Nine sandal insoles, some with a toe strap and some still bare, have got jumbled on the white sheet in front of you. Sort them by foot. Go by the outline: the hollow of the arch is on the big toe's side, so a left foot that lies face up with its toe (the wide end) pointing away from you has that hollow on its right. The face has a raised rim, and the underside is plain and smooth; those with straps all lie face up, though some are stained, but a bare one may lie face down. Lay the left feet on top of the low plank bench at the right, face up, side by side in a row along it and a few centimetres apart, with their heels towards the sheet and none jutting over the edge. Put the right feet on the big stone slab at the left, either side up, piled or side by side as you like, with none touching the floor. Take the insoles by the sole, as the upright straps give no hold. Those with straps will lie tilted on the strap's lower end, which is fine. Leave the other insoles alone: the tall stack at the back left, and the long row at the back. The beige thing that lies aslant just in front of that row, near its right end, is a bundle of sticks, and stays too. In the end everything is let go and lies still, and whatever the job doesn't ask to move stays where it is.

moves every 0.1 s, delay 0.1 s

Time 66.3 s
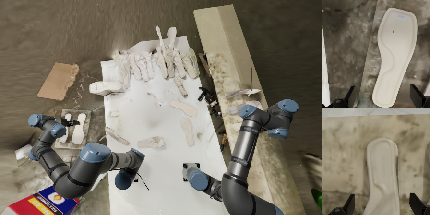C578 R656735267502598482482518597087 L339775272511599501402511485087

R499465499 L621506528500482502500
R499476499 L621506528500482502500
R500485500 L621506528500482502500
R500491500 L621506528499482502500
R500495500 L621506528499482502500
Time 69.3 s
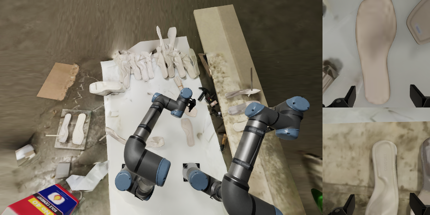C578 R656726267502598482482518597087 L544785314500600500458500409087

L515502503
L508501502
L504501501
hold
hold
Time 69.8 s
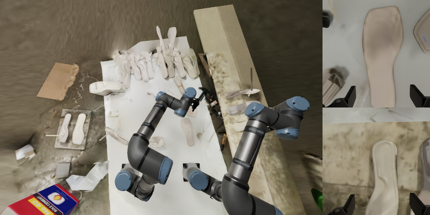C578 R656726267502598482482518597087 L547785314500600500458500409087

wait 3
L499511500
L499523500
L499536500
L499546500
L499545500
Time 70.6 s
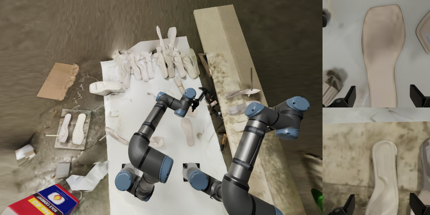C578 R656726267502598482482518597087 L547791314500600500458500409087

L499542500
L499534500
L499528500
L499519500
L499512500
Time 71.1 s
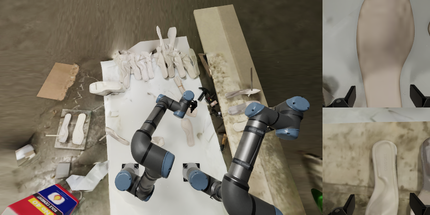C578 R656726267502598482482518597087 L547801314500600500458500409087

L500507500
L500504500
L500502500
hold
hold
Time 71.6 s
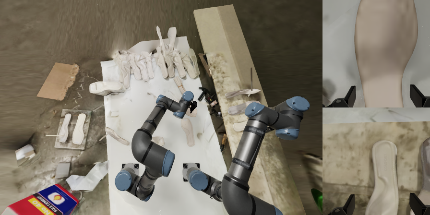C578 R656726267502598482482518597087 L547803314500600500458500409087

hold
hold
L500500501500500500460
L499500501500500500460
L499499501500500500460
hold
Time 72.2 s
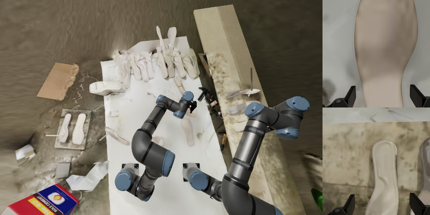C578 R656726267502598482482518597087 L547803314500600500458500409078

L499499501500500500460
L499500501500500500460
L499487501500500500460
L499474501500500500460
L499462501
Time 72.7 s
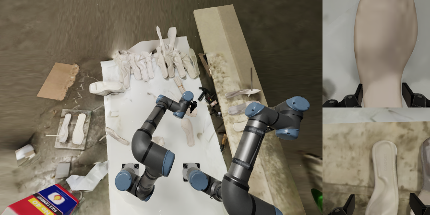C578 R656726267502598482482518597087 L547802314499600500458499409066

L500453501
L500456501
L500461501
L500471501
L500481501
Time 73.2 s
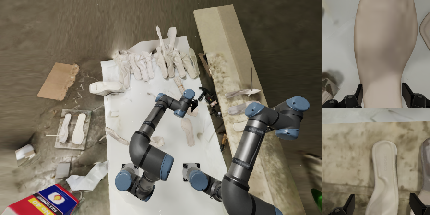C578 R656726267502598482482518597087 L547791314499600500458499409066

L500488501
L500492501
L500494501
L501495501
L501496501
